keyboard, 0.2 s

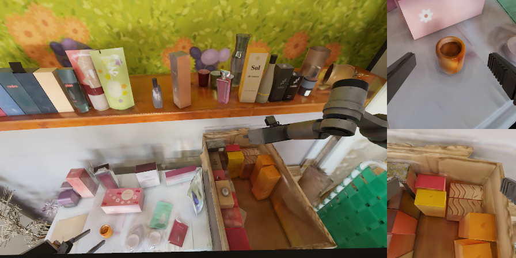R 238 428 449, -11 71 69, 98 -3 19, 92. L -343 658 178, 37 59 72, 89 0 -45, 66. Base. Head 0 41. Camera 724, 0 67 75, 100 0 0

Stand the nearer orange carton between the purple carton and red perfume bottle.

R> d25 f37 s38 k1 e2 x1
